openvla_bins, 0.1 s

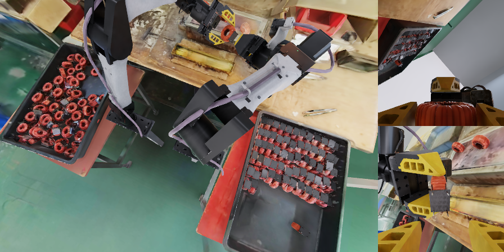R 173 -259 482, -45 -73 52, 71 6 70, 42. L 129 -320 520, 83 53 16, 54 -68 -49, 50. Camera 654, -1 -26 -96

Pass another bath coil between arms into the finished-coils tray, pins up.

128 128 128 128 128 128 113 128 128 128 128 128 128 20
